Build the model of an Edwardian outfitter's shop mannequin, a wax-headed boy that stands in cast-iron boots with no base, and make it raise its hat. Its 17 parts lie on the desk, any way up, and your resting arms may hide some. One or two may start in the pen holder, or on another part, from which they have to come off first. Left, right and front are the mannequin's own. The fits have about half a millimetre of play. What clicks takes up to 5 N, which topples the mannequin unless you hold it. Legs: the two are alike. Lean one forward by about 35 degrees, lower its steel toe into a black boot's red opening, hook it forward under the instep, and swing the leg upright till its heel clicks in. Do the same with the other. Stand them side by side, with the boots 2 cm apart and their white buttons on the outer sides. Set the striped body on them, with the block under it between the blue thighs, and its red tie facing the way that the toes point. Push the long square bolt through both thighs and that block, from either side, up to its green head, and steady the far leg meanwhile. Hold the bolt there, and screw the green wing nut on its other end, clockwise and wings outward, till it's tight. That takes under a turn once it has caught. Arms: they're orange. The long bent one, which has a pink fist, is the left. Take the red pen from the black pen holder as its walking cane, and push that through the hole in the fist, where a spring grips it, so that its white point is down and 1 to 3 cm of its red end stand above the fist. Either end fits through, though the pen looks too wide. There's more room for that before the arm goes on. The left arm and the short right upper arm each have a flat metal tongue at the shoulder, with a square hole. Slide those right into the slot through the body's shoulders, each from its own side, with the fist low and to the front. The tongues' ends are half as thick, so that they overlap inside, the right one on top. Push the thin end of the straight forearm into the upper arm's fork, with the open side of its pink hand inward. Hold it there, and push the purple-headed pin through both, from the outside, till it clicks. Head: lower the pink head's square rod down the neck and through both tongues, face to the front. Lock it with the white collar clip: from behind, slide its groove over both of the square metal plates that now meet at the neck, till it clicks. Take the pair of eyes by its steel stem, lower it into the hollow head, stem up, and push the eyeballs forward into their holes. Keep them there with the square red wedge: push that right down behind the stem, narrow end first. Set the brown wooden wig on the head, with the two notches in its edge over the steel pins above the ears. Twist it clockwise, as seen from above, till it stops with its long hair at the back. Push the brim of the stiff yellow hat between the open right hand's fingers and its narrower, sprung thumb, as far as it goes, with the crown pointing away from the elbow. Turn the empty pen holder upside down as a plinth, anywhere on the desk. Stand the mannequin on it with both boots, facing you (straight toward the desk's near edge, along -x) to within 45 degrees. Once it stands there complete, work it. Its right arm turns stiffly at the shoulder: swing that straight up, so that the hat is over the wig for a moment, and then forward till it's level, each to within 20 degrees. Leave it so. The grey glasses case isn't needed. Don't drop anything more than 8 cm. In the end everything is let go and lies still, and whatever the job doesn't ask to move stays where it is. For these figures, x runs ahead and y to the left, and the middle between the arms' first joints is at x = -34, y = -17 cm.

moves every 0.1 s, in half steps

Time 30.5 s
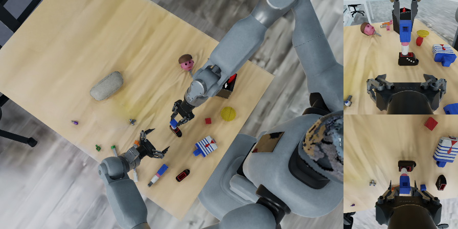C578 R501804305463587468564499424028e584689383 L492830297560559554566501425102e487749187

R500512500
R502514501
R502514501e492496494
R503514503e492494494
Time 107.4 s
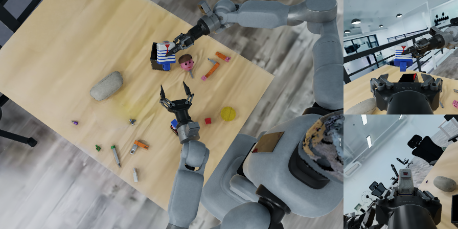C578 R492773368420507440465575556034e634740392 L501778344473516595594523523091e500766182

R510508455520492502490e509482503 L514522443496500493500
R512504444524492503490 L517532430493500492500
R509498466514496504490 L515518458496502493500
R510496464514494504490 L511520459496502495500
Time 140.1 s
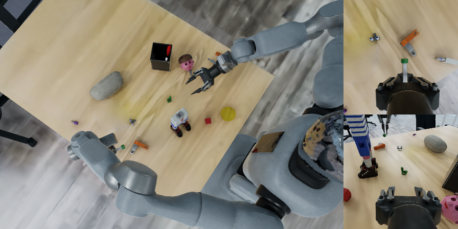C578 R518829352427560466457500590054e650740388 L439829282514599507537501407012e480689241

L504498507504538505490e495498483
L506498505504538505490e492500475
L510498512507538502490
L509498510505538503490
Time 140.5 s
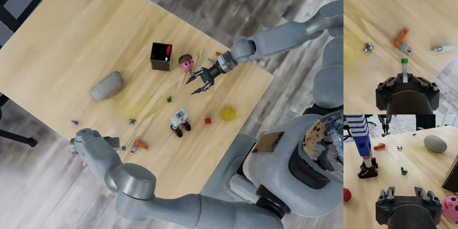C578 R518829352427560466457500590054e650740388 L439829282512599506509505401012e480689239

L506498507503538503490
L509500508503538503490e493504477
L508500506503538503490e491508469
L512500511504536501490
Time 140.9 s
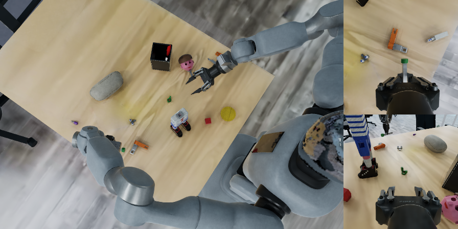C578 R518829352427560466457500590054e650740388 L438828283509599504480506402012e479689236

L511500509502538501490
L511500507502538501490
L511500507502538501490
L510500505502538501490e497502489
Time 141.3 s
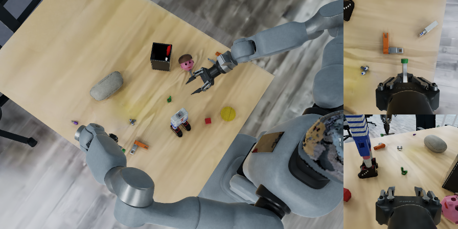C578 R518829352427560466457500590054e650740388 L439828284508600503453506412012e479689236

L510500505502536501490e507488517
L510500505501538502490
L505498503499538502490
L507500504501538502490
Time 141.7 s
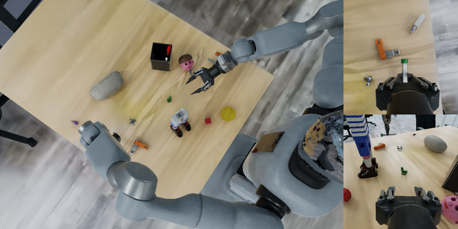C578 R518829352427560466457500590054e650740388 L440828285506600501430505429012e480687240

L505500503501538502490
L509500508501538502490
L507498508501538502490e513486529
L509498508501538502490e518482538
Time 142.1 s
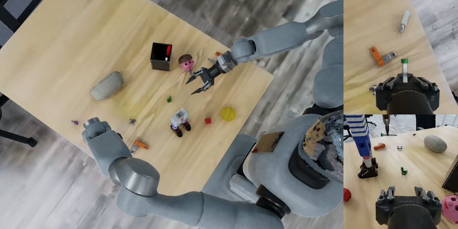C578 R518829352427560466457500590054e650740388 L440828287505600500412504452012e482686242

L503498503499538502490
L504500499498538501490
L505500503500538500490
L506500505501538502490
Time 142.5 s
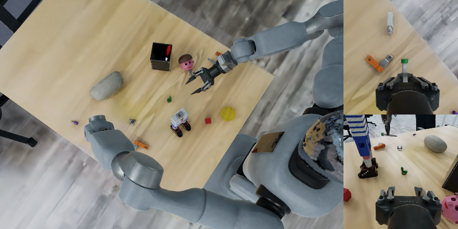C578 R518829352427560466457500590054e650740388 L440828287503600498402502479012e484684246

L506500505499538502490e513490521
L508500506498538501490e511494522
L506500505498538501490
L505500503498538501490
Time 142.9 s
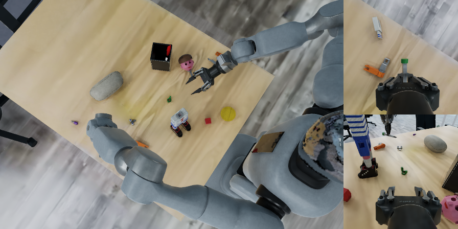C578 R518829352427560466457500590054e650740388 L440828289500600497400501507012e485683249

L507500502498538501490
L505502503498538501490e495504491
L504504501496538499490e492508486
L510510505499522498490
